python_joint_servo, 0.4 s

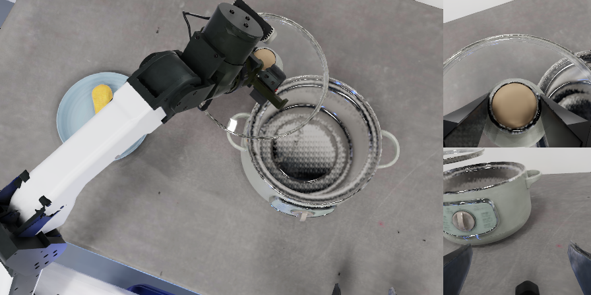R joints 5 1 0 -9 -10 6, 233 -253 118, 94 24 -22, 22 -97 -14, 88. L joints -29 127 132 -48 -2 0, 525 23 218, 63 -33 -71, -47 -88 0, 45. Camera 227 -10 804, 23 8 -97, 33 -95 0
right.servo_j([0.081, 0.009, -0.001, -0.163, -0.179, 0.106])
right.gripper.move(0.088)
left.servo_j([-0.501, 2.211, 2.308, -0.844, -0.029, -0.007])
left.gripper.move(0.045)

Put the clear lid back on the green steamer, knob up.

left.servo_j([-0.600, 2.206, 2.339, -0.808, -0.030, -0.007])
left.gripper.move(0.000)
